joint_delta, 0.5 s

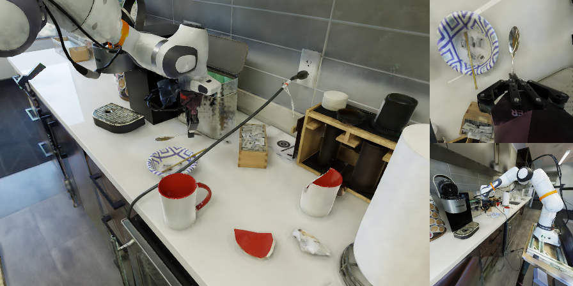R joints 1 38 8 -86 -3 123 33, 695 100 56, -5 4 -100, 42 91 2, 8. Camera 246 -586 547, 53 65 -54, 78 -62 1

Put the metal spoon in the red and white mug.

R381260549291518485082493
